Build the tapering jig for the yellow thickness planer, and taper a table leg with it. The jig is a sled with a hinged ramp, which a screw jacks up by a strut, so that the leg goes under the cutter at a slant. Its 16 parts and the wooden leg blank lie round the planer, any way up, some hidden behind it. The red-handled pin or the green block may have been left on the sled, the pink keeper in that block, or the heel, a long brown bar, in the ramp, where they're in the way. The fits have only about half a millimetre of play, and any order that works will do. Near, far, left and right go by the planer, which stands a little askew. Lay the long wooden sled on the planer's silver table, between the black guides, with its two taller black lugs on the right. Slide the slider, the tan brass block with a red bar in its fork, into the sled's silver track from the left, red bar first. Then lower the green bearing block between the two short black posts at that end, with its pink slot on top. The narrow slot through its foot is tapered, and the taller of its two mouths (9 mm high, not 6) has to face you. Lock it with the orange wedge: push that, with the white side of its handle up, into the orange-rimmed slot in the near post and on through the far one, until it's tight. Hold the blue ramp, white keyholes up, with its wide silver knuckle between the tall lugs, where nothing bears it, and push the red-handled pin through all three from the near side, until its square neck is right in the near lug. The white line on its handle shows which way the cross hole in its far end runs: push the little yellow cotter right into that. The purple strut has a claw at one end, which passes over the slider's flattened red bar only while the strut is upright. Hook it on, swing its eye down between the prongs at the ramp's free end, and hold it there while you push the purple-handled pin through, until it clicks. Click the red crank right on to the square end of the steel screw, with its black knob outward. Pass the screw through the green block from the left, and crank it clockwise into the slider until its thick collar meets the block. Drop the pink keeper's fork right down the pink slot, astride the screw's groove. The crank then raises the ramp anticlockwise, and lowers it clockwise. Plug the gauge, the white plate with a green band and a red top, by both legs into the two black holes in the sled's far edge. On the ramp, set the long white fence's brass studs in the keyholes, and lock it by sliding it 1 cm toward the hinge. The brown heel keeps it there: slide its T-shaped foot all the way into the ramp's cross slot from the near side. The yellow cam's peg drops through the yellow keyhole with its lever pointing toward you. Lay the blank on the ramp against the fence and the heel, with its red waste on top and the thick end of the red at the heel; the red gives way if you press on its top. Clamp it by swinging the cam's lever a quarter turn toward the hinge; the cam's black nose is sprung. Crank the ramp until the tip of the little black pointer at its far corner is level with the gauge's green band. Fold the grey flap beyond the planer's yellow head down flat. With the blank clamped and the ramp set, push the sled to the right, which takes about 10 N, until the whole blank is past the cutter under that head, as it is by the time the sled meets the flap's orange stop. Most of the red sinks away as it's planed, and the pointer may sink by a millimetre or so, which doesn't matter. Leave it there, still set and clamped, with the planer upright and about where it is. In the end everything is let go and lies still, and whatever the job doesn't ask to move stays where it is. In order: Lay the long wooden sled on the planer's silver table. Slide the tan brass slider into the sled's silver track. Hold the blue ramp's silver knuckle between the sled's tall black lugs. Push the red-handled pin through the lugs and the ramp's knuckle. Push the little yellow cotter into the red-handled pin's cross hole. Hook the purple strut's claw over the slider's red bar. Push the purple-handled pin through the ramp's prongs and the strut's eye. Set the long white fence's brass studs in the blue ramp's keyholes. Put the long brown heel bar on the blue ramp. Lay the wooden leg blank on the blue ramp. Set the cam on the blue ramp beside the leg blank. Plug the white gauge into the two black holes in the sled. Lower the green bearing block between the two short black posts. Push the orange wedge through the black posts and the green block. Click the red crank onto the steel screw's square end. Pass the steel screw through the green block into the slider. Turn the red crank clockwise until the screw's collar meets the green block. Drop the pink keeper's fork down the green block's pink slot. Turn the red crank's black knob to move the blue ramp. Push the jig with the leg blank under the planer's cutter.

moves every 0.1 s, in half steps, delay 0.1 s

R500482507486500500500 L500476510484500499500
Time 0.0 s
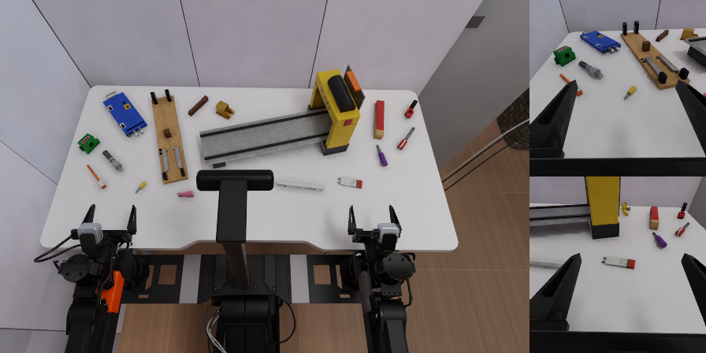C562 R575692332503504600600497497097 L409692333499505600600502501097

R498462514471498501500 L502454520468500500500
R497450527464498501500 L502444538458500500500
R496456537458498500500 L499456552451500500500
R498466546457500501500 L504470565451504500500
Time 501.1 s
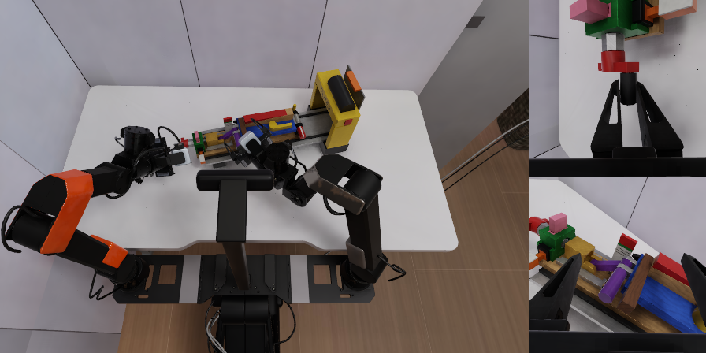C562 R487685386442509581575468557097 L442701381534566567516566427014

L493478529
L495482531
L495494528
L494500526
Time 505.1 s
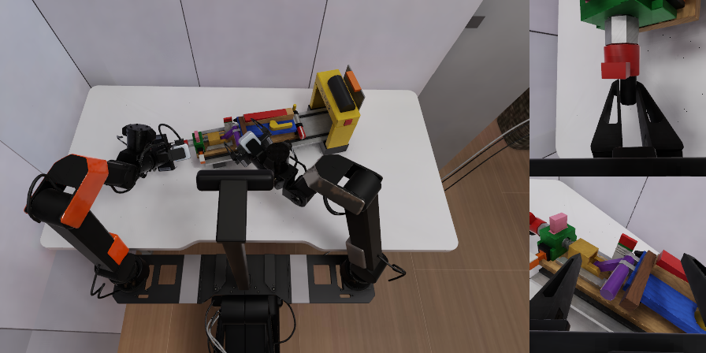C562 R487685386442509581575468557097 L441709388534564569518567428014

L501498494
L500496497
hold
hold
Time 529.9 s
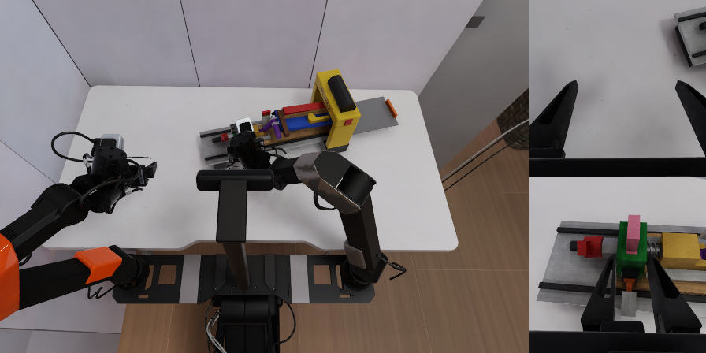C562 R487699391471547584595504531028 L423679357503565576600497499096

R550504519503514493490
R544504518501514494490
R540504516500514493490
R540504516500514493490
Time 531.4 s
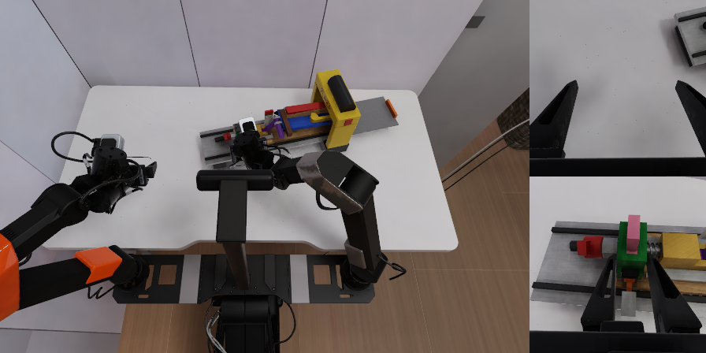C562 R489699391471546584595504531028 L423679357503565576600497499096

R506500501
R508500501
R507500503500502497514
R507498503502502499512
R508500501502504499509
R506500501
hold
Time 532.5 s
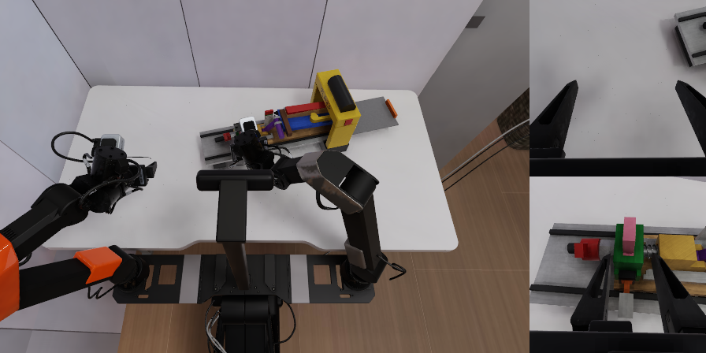C562 R489699392472546584595504530039 L423679357503565576600497499096

hold
R504494488 L526510516503514498500
R508488477 L549518532507530493500
R515482463 L556526539509534492460
R520472455501502502500 L549528542510530493460
R539470458503508500540 L545528537508528494474
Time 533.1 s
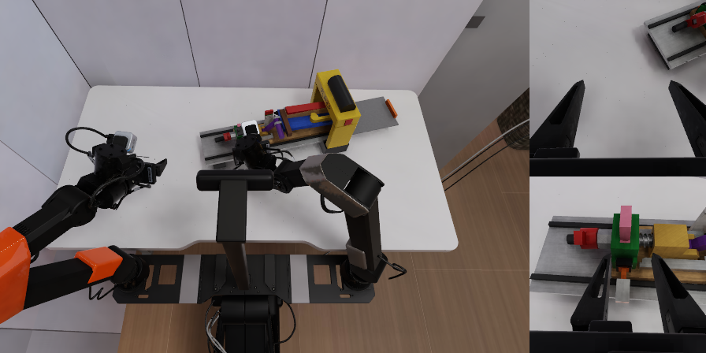C562 R492697386474547585596502528039 L435681363525558578596493475063

R558470464506514501540 L540528533505526494493
R559476473506516501540 L532524529502520496500
R561482479506516501525 L529524528503518498500
R567486485507520500512 L535522529505522497500
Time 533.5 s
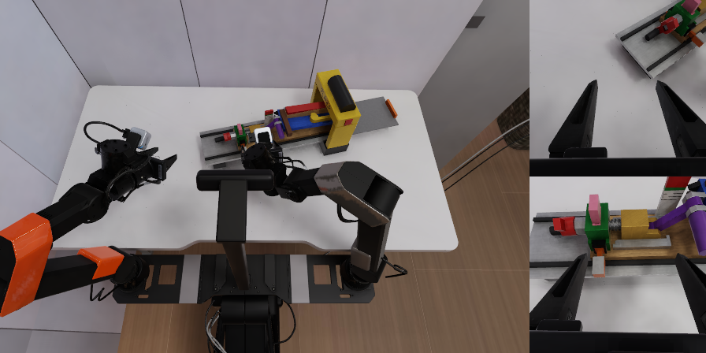C562 R504694381484544588598501518094 L443683368541552575590491458057

R574490487507522500500 L535526529503522498500
R575494492508522501500 L534528532503522498500
R577496498510524500500 L537528533504524495500
R570500500507522500500 L532530529502520496500
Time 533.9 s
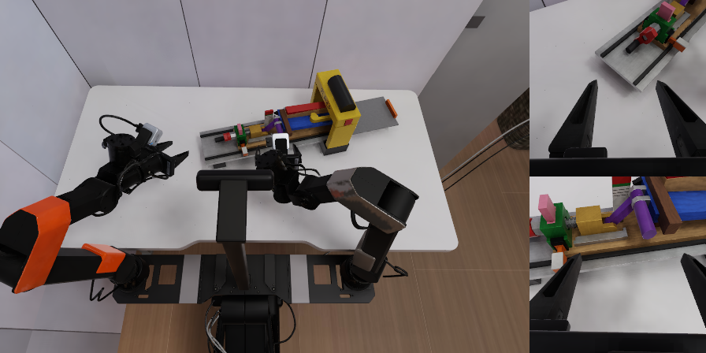C562 R518694379499539592600499501096 L451685373556545569581490442057

R569504501507522500500 L533530530502520496500
R574506505510524500500 L539528531505524497500
R570508502510522500500 L534528532503522498500
R570508500509520499500 L533532530500522497500
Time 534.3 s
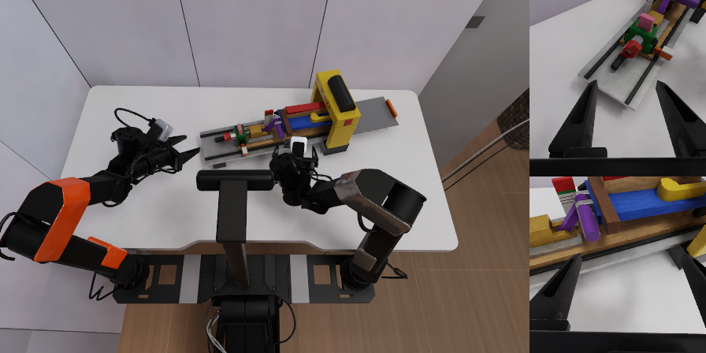C562 R532695379514533593599499486096 L458688378568540561570491429057

R574508497509522499500 L536528531502522496500
R574508497509522499500 L536526534505522497500
R542506497504512499500 L542532536507526495500
R515502497 L551534542507532493500
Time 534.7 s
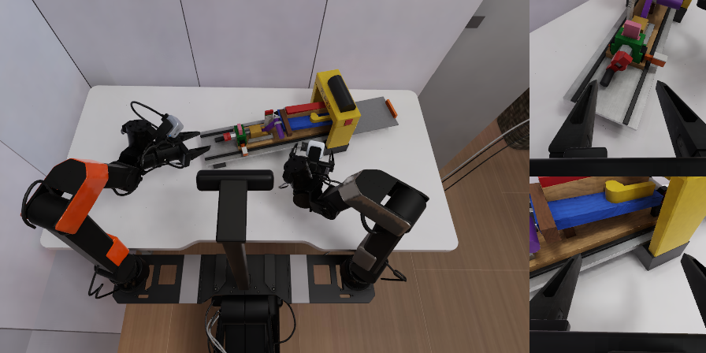C562 R545697379526529592596498473096 L466690383580534550555493417057

L551540542504532495500
L543540538502526496500
L535534529502520496500
L521526520502512499500
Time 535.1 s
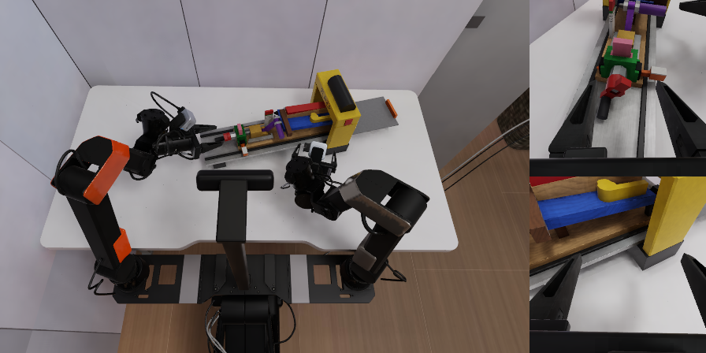C562 R545696379526528592596499473096 L475694389590528535538495407057

L517522517500510500500
L517516515502512499500
L517514515502512499500
L515516511499510498500
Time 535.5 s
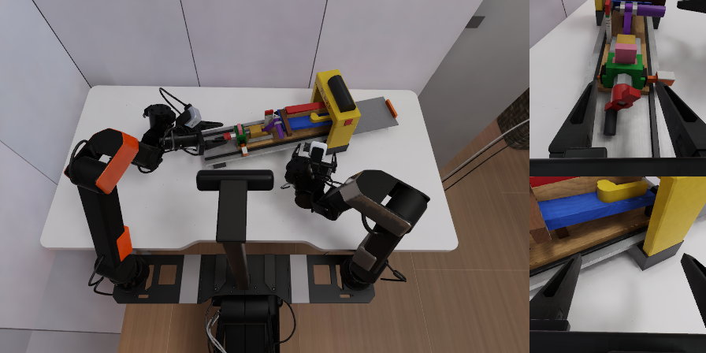C562 R545696379526528592596499473096 L479695392592526529530497405057

L514514510500508497500
L513514508502508499500
L513512508502508499500
L513510508502508499500
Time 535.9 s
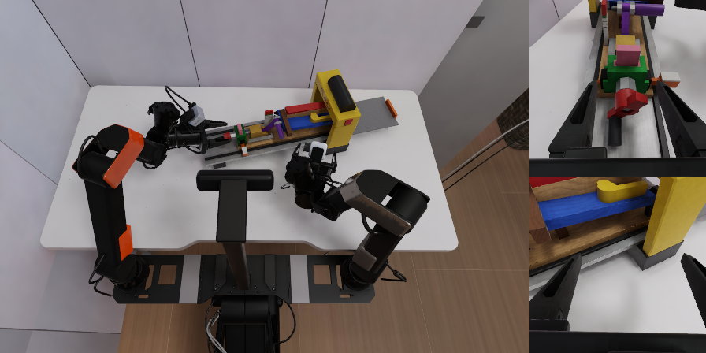C562 R545696379526528592596499473096 L481697393594524524525498403057

L509510506
L506510501
L502506499
L502504499
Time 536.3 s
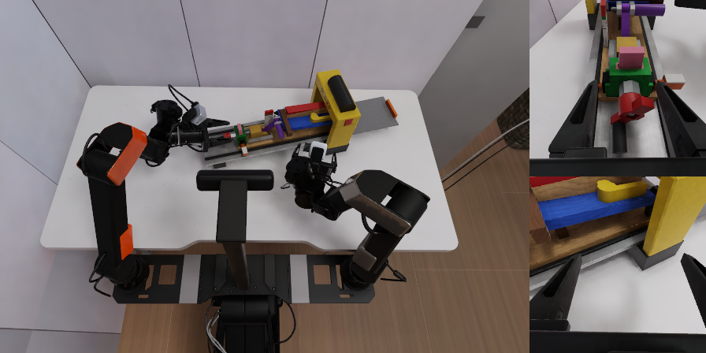C562 R545696379526528592596499473096 L482698394594524523524498403057

hold
hold
hold
hold
hold
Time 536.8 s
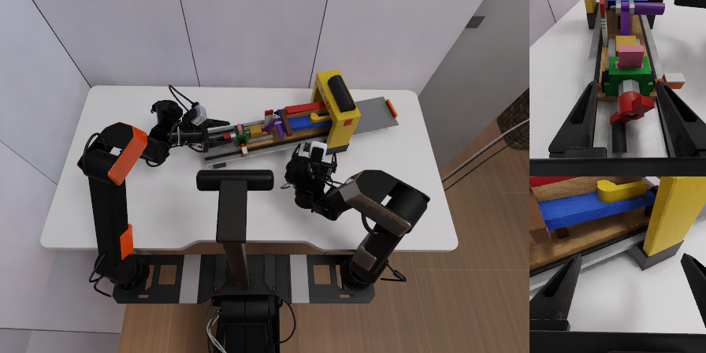C562 R545696379526528592596499473096 L482698394595524522523498403057

hold
L511502502
L521504502
L524506503
L522506504
L518506505497498500500
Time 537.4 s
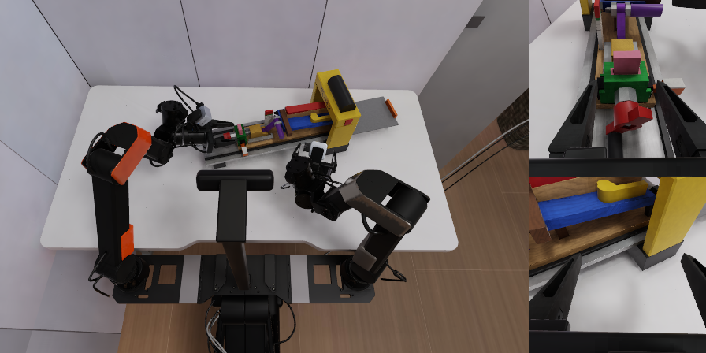C562 R545696379526528592596499473096 L486699394595524521522497402057

L509504503
L508502504
L512502506
L516502506
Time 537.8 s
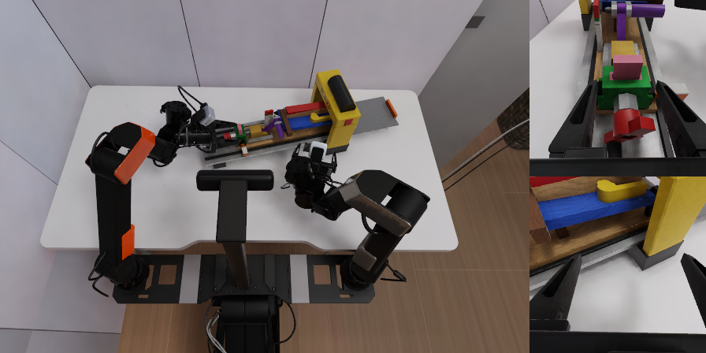C562 R545696379526528592596499473096 L488699394595524521522496403057

L513504505
L507502503500500500460
L502500503500498500460
L500500503500500500460
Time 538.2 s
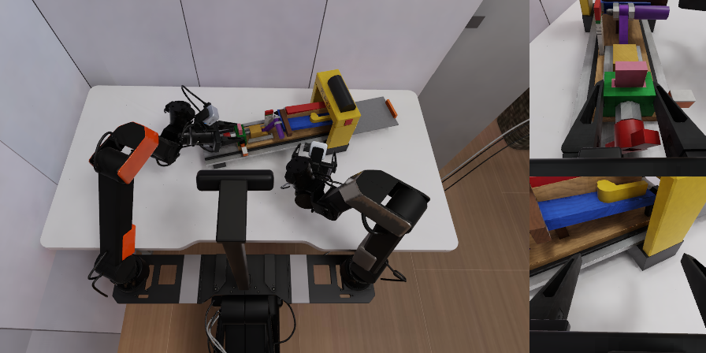C562 R545696379526528592596499473096 L490700395595524522523497403044

L500500500500500500460
L501498502500498500460
L498498501
L500500500
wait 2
L507500500
L513500501
L525502504
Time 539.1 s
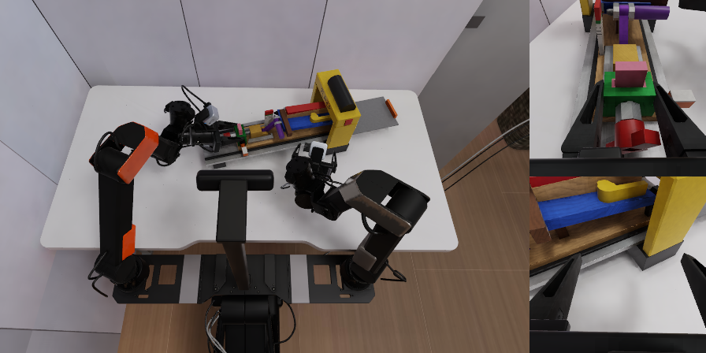C562 R545696379526528592596499473096 L490700395595524522523497403044

L536502506
L543502506
L545502505
L545502505
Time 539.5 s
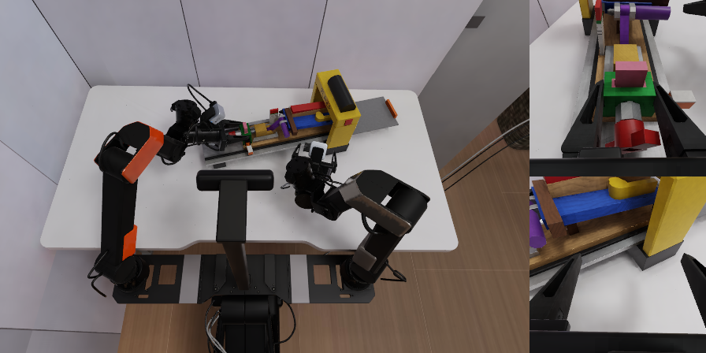C562 R545696379526528592596499473096 L495700397594524522524497403044

L545502505
L545502505
L547502504
L547502504
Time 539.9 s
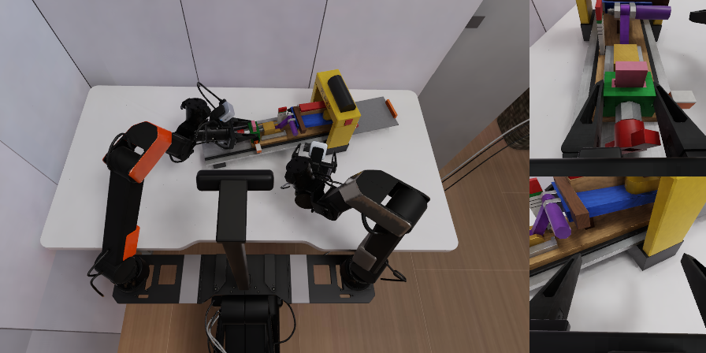C562 R545696379526528592596499473096 L502700398594524522524497403044

L547502504
L547502504
L547502504
L547502504
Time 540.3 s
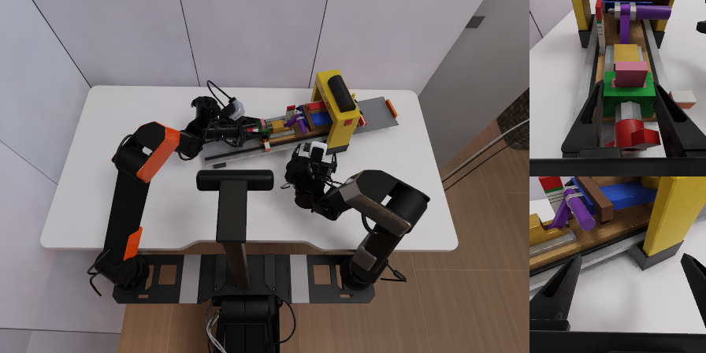C562 R545696379526528592596499473096 L509700400594525522524497403044

L546502502
L546502502
L546502502
L547502501
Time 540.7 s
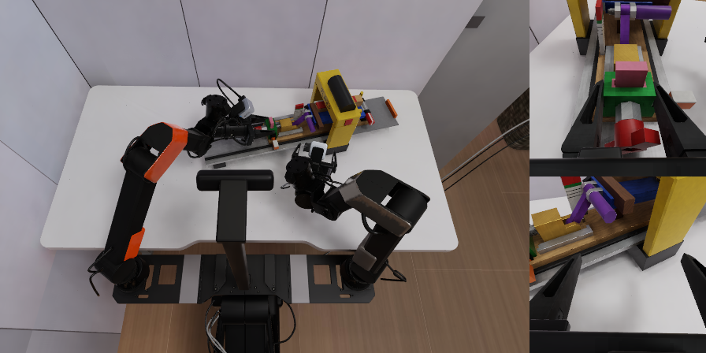C562 R545696379526528592596499473096 L515700402594525522524496403044

L547502501
L547502501
L547502501
L547502501
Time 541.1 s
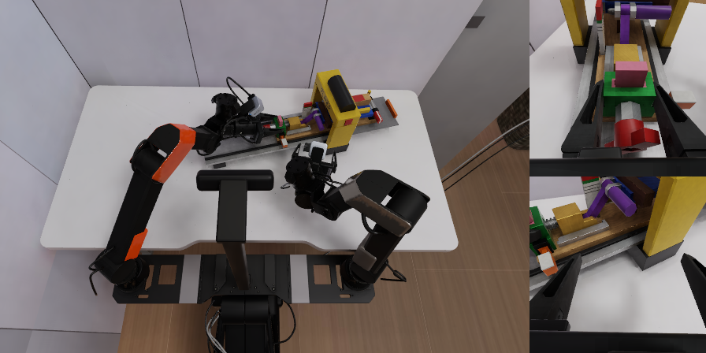C562 R545696379526528592596499473096 L522700403594525522524497403044

L547502501
L547502501
L547502501
L533502499
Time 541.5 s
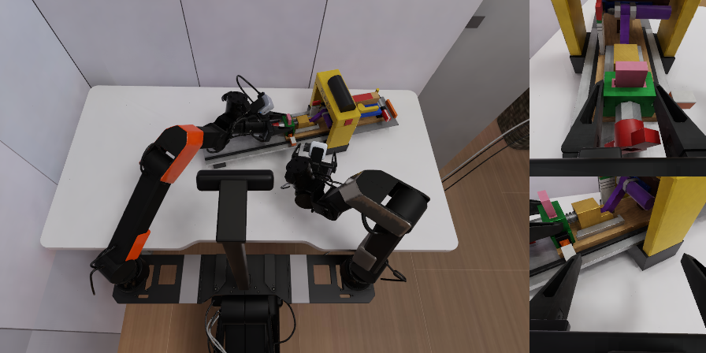C562 R545696379526528592596499473096 L529700405594525522524496403044

L529502497
L529500497
L529502497
L528502495
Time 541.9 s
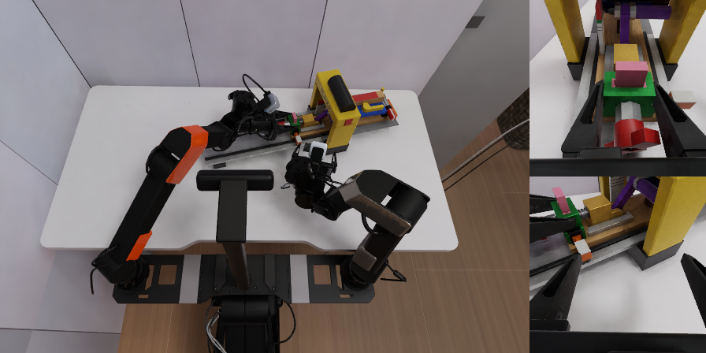C562 R545696379526528592596499473096 L532700406594525522524496403044

L527500496
L525502494
L525502494
L523502494
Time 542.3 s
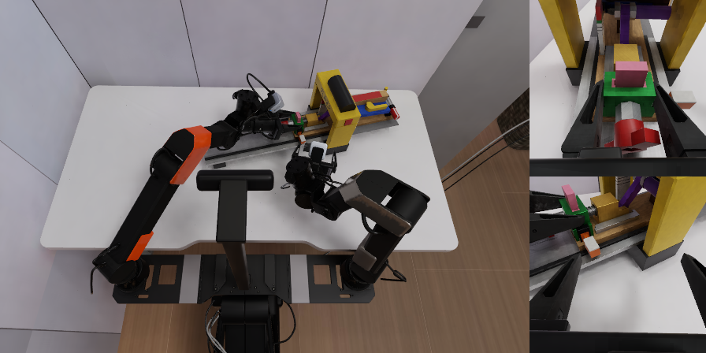C562 R545696379526528592596499473096 L535700406594525522524496403044

L520500493
L514500492
L511500492
L511500492
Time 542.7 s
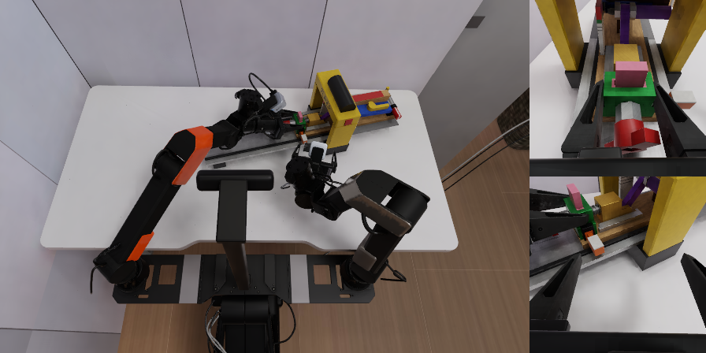C562 R545696379526528592596499473096 L536700407594525522524496403044

L511502492
L511500492
L511500492
L511500492
L511500492
L511500492
L511500492
L511500492
L511500492
L507500495
L502500499
L500500503500500500490
L496500505
L498500504500498500515
L498500504500498500515
L498500504502500499513
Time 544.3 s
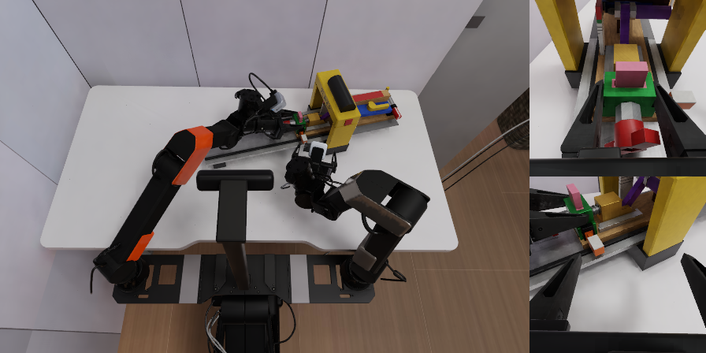C562 R545696379526528592596499473096 L536700407594525522524496403056

hold
L498500504
L498502504
hold
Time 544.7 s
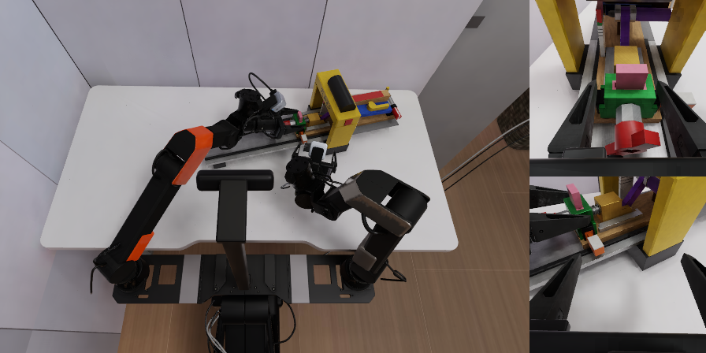C562 R545696379526528592596499473096 L536700407594524522524497403058

hold
hold
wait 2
R499490491 L481490494
R496482483 L465480488
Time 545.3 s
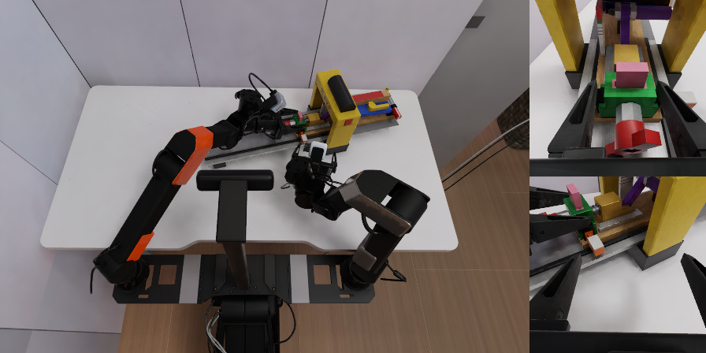C562 R545696378527529592596498472096 L535700406594524522524497403058

R494468475 L450462481
R497460468 L444444476
R500460468 L442430470503500498539
R499464474 L446426467503500498539
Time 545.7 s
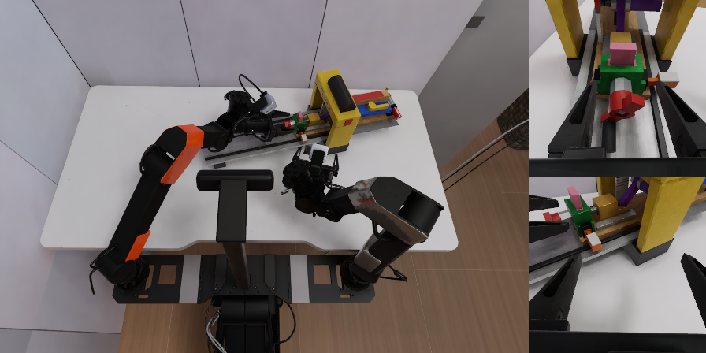C562 R545691373527529592596497472096 L526697402594526522524495403072

R498470477 L451430471503500498525
R498480487 L467448481504500495506
R499486491 L471458483
R499490491 L473468482
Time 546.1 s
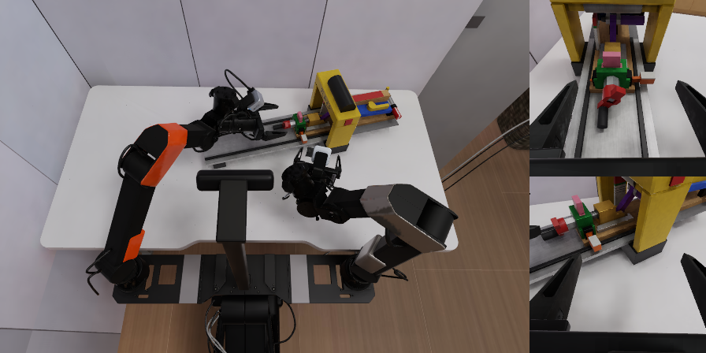C562 R545687370527528592596498472096 L519688398594524522524497403096

R499490491 L474472484
R498490494 L476470487
R499492496 L480474489
R498494497 L484480491
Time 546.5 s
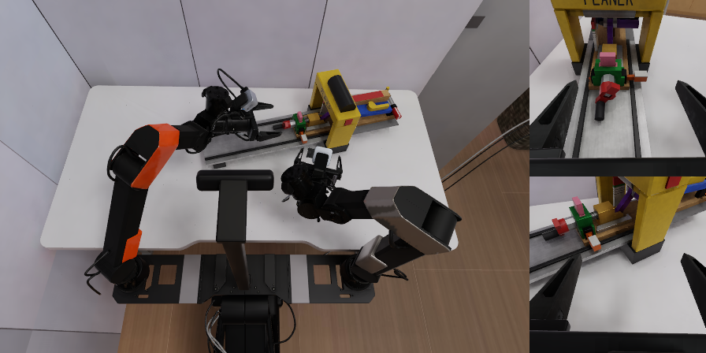C562 R545686368527528592596498473096 L515685395594524523524497403096

R498494497 L486484490
R499494496 L486486490
R499496496 L486484490
R499496498 L488484494
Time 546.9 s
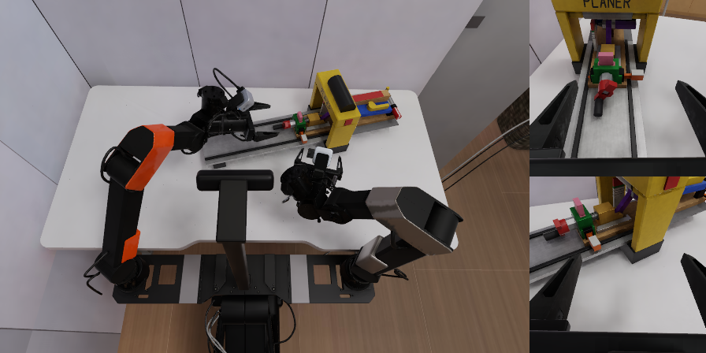C562 R545685368527528592596498473096 L513683394594524523524497403096

L492488496
L494494499
L496498498
L496498498
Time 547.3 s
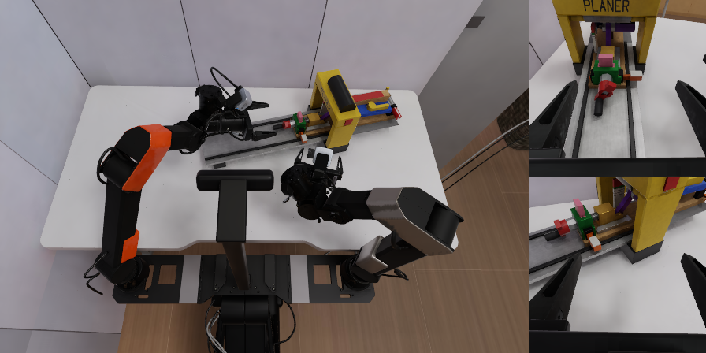C562 R545685368527528592596499473096 L512682393594524523524497403096

hold
hold
hold
hold
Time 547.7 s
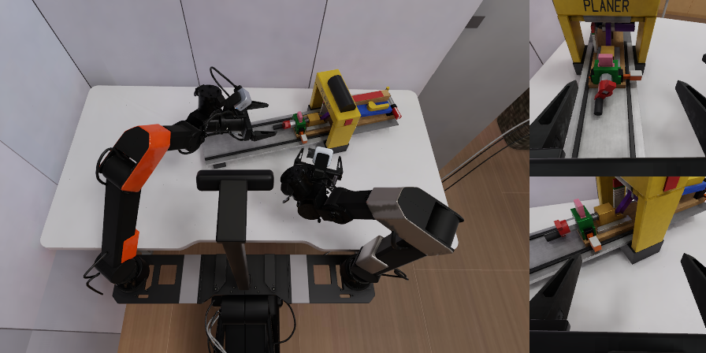C562 R545685368527528592596499473096 L512681393595524523524497403096

hold
hold
hold
hold
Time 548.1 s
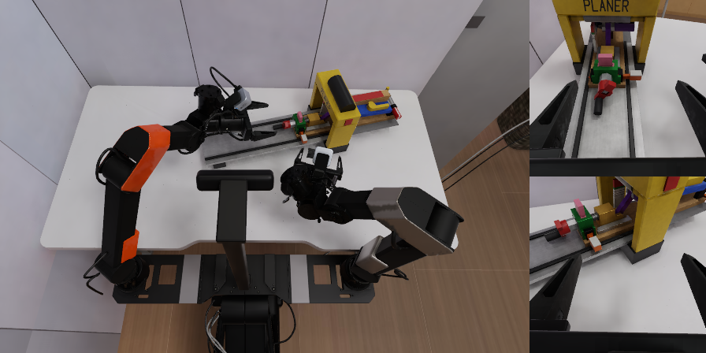C562 R545685368527528592596499473096 L512681393595524523524497403096

hold
hold
hold
hold
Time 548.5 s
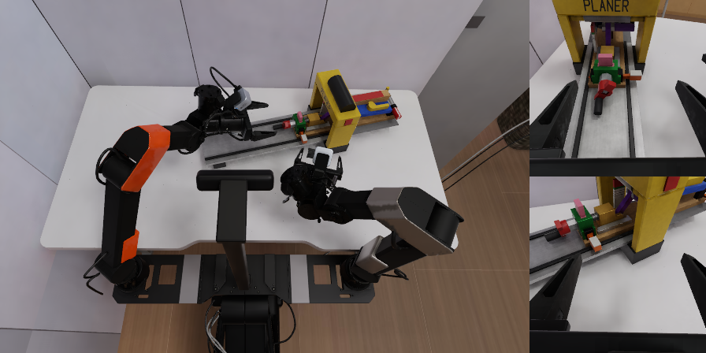C562 R545685368527528592596499473096 L512681393595524523524497403096

hold
hold
hold
hold
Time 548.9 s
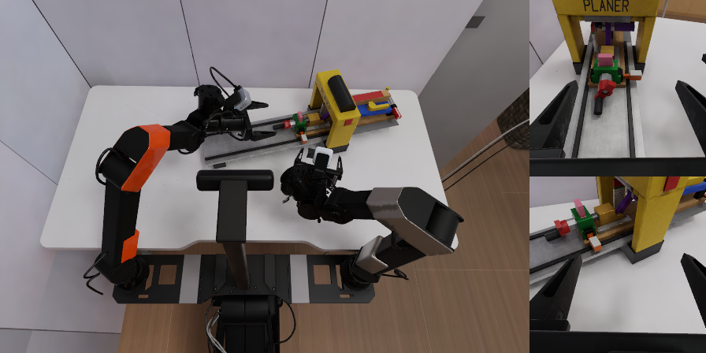C562 R545685368527528592596499473096 L512681393594524523524497403096

done
